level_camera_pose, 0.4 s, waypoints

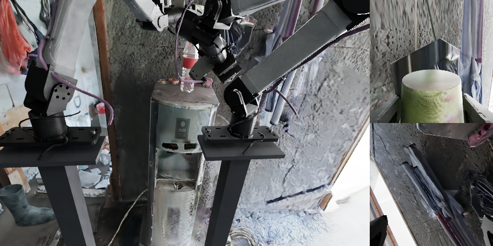R 134 120 650, 40 52 75, -56 -51 65, 89. L 40 -49 900, 69 -19 70, 71 2 -70, 56. Camera 286, 3 46 89, 100 -7 0
R533530413540552575444449565089 L510488475569481570571502430056

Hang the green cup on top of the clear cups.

R533530413540553575444449565090 L510496474569480569571503430052
